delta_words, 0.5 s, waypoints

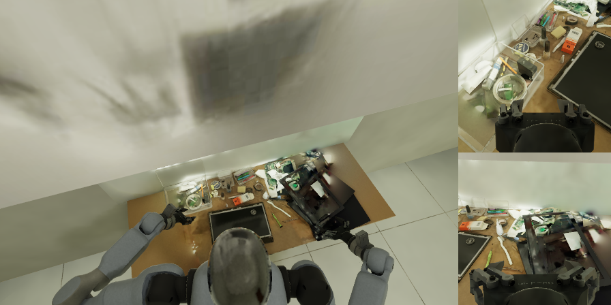R 456 1192 413, -34 57 75, 91 0 41, 102. L -229 1257 481, 40 78 47, 75 1 -66, 62. Camera 1389, -2 82 57, 100 2 0

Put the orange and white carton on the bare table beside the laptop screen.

L right 178 down 44 away 84 tipnear 7 cw 17 tipleft 11 open 1
